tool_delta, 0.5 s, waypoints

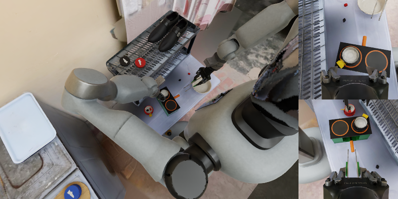R 303 887 437, -29 95 -12, -37 0 93, 37. L 75 940 372, 29 93 23, 64 -1 -77, 78. Camera 1091, 0 94 34, 100 0 0

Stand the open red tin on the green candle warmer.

R500500500500500500498 L354504550514500468501
